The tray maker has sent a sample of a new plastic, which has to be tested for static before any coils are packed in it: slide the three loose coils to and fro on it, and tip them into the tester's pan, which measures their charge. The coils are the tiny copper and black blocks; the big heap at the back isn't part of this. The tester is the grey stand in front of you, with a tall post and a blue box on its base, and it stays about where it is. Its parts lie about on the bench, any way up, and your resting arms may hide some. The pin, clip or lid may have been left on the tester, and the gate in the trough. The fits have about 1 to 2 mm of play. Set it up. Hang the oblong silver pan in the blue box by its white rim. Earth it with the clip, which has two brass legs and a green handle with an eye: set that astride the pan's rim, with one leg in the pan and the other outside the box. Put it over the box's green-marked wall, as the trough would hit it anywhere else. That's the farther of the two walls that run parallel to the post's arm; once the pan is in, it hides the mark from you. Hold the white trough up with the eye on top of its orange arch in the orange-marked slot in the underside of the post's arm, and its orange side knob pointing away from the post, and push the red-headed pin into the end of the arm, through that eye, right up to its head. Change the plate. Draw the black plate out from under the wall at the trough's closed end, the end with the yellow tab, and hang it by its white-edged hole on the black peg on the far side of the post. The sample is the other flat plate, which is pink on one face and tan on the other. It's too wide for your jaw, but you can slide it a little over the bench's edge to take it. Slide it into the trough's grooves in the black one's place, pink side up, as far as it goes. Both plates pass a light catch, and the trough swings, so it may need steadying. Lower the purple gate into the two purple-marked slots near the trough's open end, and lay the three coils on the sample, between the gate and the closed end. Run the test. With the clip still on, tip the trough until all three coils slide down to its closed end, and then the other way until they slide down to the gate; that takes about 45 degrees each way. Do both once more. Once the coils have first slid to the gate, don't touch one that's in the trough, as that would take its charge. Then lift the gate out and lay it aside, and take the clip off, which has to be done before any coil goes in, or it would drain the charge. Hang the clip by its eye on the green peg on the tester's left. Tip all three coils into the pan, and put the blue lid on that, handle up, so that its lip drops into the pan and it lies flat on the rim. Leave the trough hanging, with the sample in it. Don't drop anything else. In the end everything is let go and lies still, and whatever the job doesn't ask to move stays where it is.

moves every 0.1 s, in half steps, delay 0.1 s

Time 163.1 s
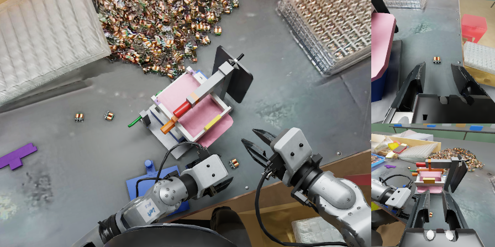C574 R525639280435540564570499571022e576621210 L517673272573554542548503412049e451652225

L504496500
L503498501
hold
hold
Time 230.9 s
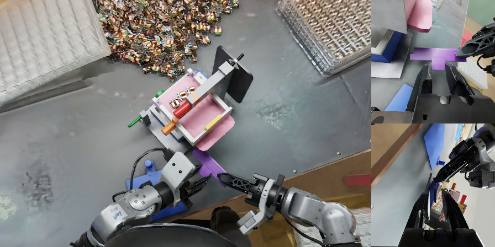C574 R515667266417540539456410499022e565636209 L505671268573552544563474427025e445650215

L504494500
L503494501
L503496501
L503496501
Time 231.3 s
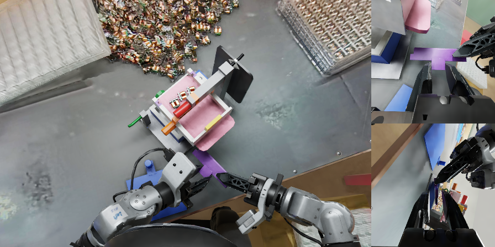C574 R515668266417541539456410499022e565637209 L506671268573552544563474427025e445650215

hold
hold
hold
hold
R500496500501500502478
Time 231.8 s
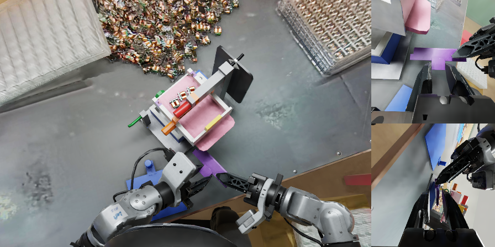C574 R515668266417541538455411499022e564637209 L506671268573552544563474427025e445650215

R500494500502500499478
R500494500502500499490
hold
hold
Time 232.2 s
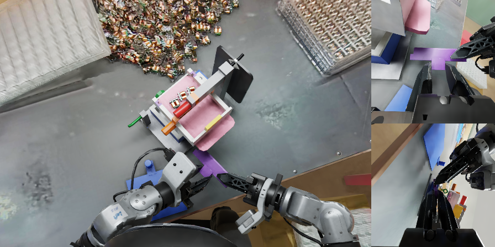C574 R515667266417541538455411498004e564637209 L506671268573552544563474427025e445650215

hold
hold
hold
hold
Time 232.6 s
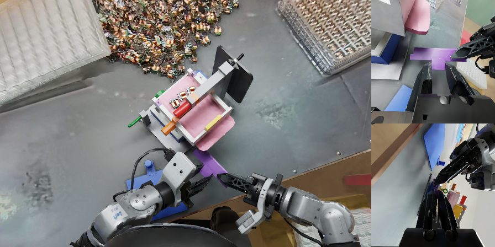C574 R515667266417541538455411498004e565637209 L506671268573552544563474427025e445650215

L500500500500500500516
R502502499 L500500500500500500516
L500500500500500500514
R498500497 L499504498
R491494494485496507497 L476486485492500505500
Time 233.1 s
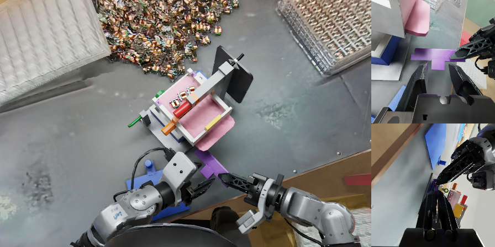C574 R515668266418542539454411499004e565636209 L506670268574551545563474427040e445650215

R484490489472496511497 L453468471482500509500
R479484485463494517497 L447464470498506511500
R475482483460496519497 L454474477515512512500
R478482484460496519497 L468482487529518508500
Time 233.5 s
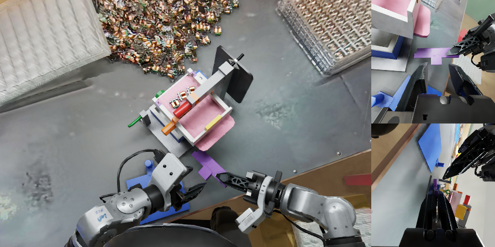C574 R514666266416544533458410512004e566636212 L500665264573555541562473426040e442649215

R476482485458496520497 L479480497535518503500e434454486
R477482486460496519497 L482484497537518502500e438452485
R476482489458496520497 L483482499536520501500
R478482488460496519497 L484486501535520499500
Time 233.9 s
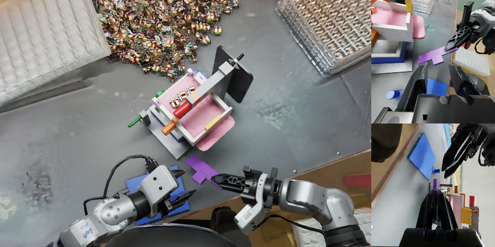C574 R511664263412542521465412532004e567635216 L496662262577549542553490416040e431641212

R479482490460496519497 L479488501536520501500
R479482490460496519497 L478490500536520501500
R480482491460498519497 L478490500538522500500
R480484491459498517497 L477490501537522498500
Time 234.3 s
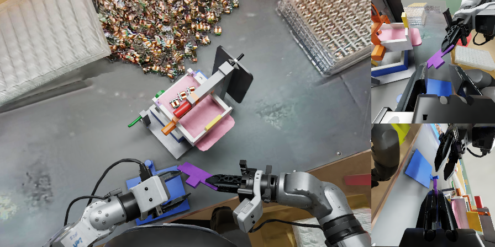C574 R507662262408538510472419552004e569633220 L494659261583539540541505409040e426636209

R481484493459498517497 L476492499537524498500
R481484496460496519497 L475494497534524497500
R482486495460498519497 L475494495534524497500
R482486495459498517497 L474496493533524496500
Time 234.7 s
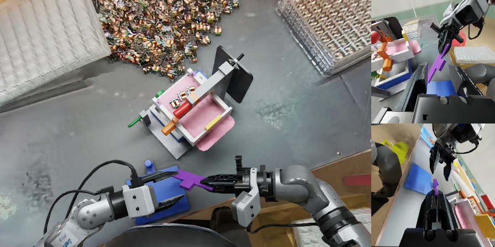C574 R504660260405531500478431569004e569633224 L492657261590527534528522407040e424633208

R481486496460498516497 L476496492532524494500
R482484497461496518497 L480498494531524492500
R483486499461496518497 L484498494530522491500
R483486499461498518497 L504502500509514499500
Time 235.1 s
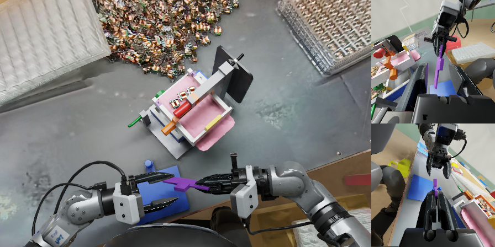C574 R502658259403521493482448584004e568633227 L490654259596516524516538409040e425634210

R481488500461498518497 L525506503490508506500
R487490501474498512497 L522508505485502510500
R492494503490500506497 L508508502490500506500
R497496502 L497508502495498503500
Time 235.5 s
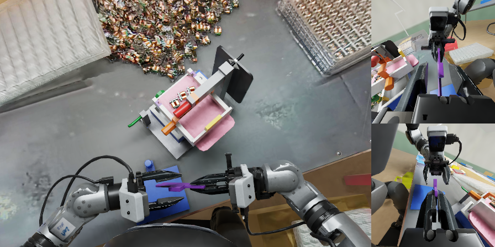C574 R499657258401512489485465592004e566635228 L493654260597516518511537408040e426636213

R497496502 L493506504
R497496502 L493504504
R498496501 L493504504
L493506504
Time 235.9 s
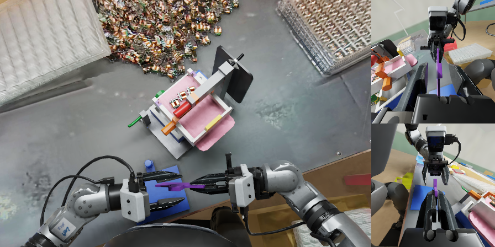C574 R499657258401511489486465593004e566635228 L493654259597516517510536407040e426636213

L493506504
R498496501 L493506504
R498496501 L493506504
R498496501 L493504504
L493504504
L493504504
L495502503
L495504503
L495504503
L495502503
L497502502
L497502502
L497502502
L497502502
L497502502
L497502502
L497502502
hold
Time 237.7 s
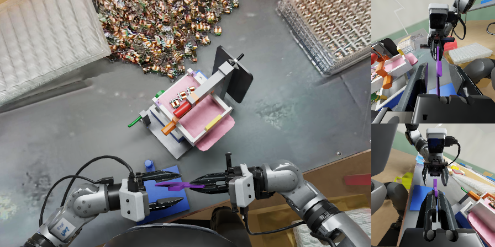C574 R499657259401511489486464592004e566635229 L493655260597517518511536407040e425636212

hold
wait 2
L500500500500500500460
L501500502500500500460
L500500500500500500473
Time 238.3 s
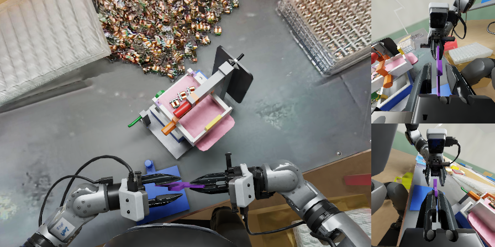C574 R499657259401511489486464592004e566635229 L493655260597518518511536407017e425636212

L499500503500500500493
L501500502500500500493
L501500502500500500493
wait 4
R499502498500498500516
R499502498498498501516 L500500500
R514500500498500501512
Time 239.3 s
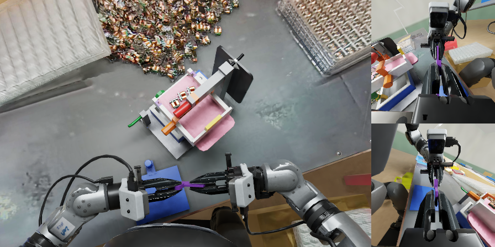C574 R499657258401511488485464592012e566634229 L493655260597518518511536407008e425636213

R529498505
R541496509
R544496510
R544496510 L475476523493488500493
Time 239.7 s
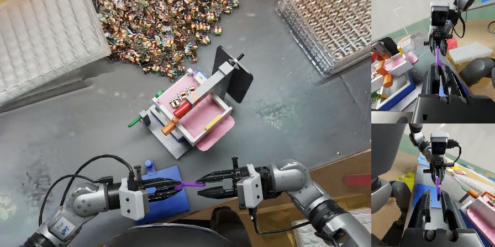C574 R504656258402511486483464592019e567633228 L492655260597518518511536407008e425635213

R541496509 L451456550485476503493
R540496507 L435438573479466504493
R540496510 L435432577478464502493
R542494521488520496500 L433436581474462505493
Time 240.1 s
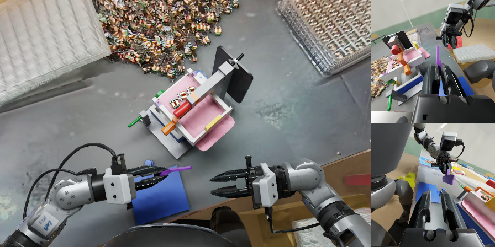C574 R510655258402511486483464592019e569631228 L484649268593523529522528406008e421628214

R547492532477534491500 L433436584475460506493
R548488538469544489500 L439446589471454514493
R541482542470546491500 L445452595469450518493
R540480543471548492500 L469466600465452523493e498456582
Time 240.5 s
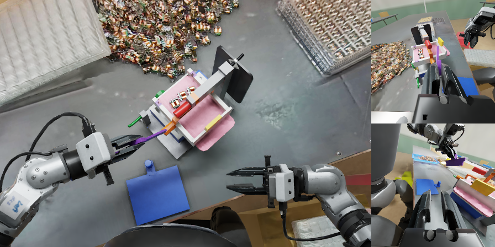C574 R518654261401516501498477597019e574625224 L473640281582535545543515411008e416617220

R537480543473548491500 L490480604464454525493e516484613
R531476544476550492500 L524512589463464524493
R525474546479552490500 L545546571460472523493
R516468547482552490500 L560554564466480522493
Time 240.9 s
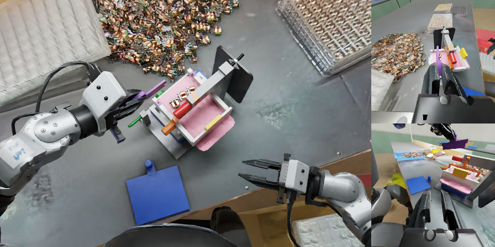C574 R524651267406525525524492597019e578613220 L477632299567550555559509420008e420614239

R511464547485552491500 L562540567475482523493
R506462546486554490500 L549528561482484521493
R505462544486554490500 L537518554486484516493
R503466538489546490500e493442507 L510514538494488509493
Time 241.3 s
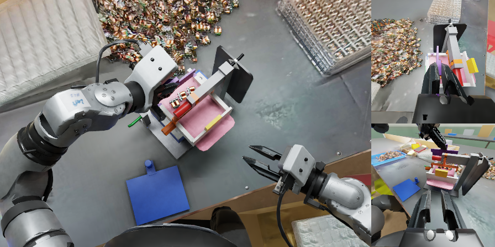C574 R526645274420534549551498586019e579600220 L490638308557565551564504423008e434617258

R503472534491540494500 L499512524500492504493
R503478527497528495500 L490506518506494501493
R502482522498520494500 L494500516507496500493
R506494513500512496500 L497492514508496497493
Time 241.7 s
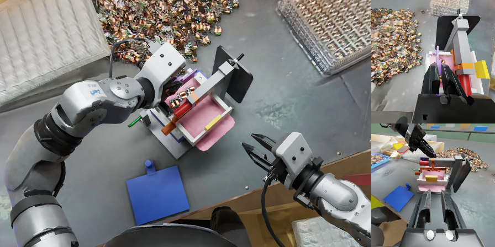C574 R525640278432540562568500574019e578592222 L491643310553569550566504425008e438617260

R507498507501508497500 L499486513508498497493
R507500507 L498482516509498499493
R507500507 L498478516509498499493
R507500507 L497480514507498500493
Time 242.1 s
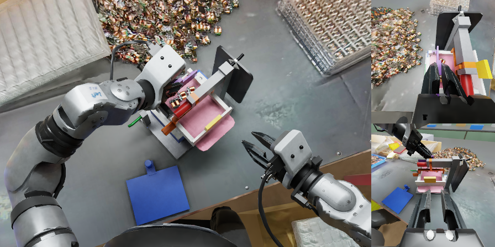C574 R525639279435540564570500571019e578591222 L491644310553568550566503425008e438618260

R508502505 L497478514506498498493
R508500505 L497478514506498498493
R506500506 L497478514506498498493
R506502506 L496480517507496500493
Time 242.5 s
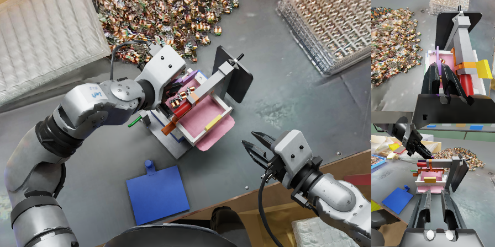C574 R525639279435540564570500571019e578591222 L491644310553568550566503425008e438618260

R506502506 L495480515507496500493
R509502506 L495480515507496500493
R509500506 L497480514506498498493
R507500507 L499480513506498498493
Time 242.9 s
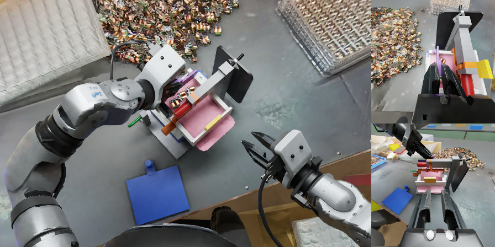C574 R525639279435540564570501571019e578591222 L491644310553569550566504425008e438618260

R509502506 L500478514506498498493
R509502506 L498478516508498497493
R509502506 L499480513506498498493
R509502506 L497480514506498498493
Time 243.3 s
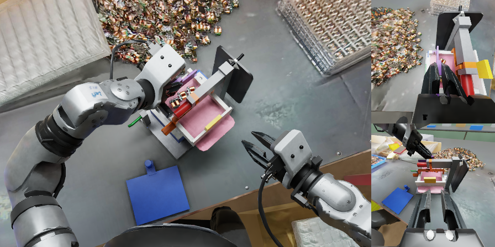C574 R525639279435540564570500571019e578591222 L491644310553569550566504425008e438618260

R509502506 L497480514507496500493
R509502506 L497480514507496500493
R509502506 L499480513506498498493
R506502506 L500480512508498497493
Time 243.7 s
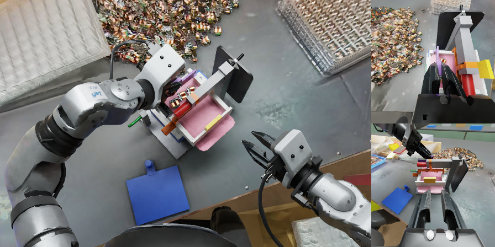C574 R525639279435540564570500571019e578591222 L491644310552569550567504426008e438618260

R505500504 L500480512508498497493
L501478513508498497493
L500478514506498498493
L500478514506498498493
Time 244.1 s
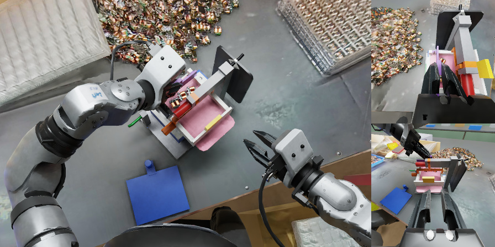C574 R526639279436540565571500571019e578591222 L491644310552569550566504425008e438618260

L499478513505498497493
L499480513506498498493
L499480513506498498493
L499484513508498497493
L499488510508500497493
L499490510508502497493
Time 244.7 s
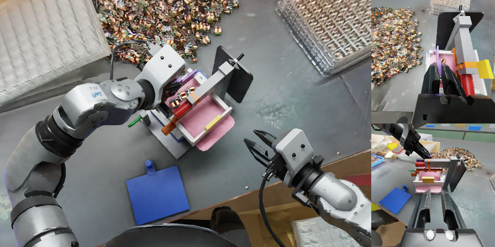C574 R526639280436540565571499570019e578591222 L491644310553569550566504425008e438618260

L498486511509500499493
L499484513509498499493
L499482513509498499493
L497480514508498497493
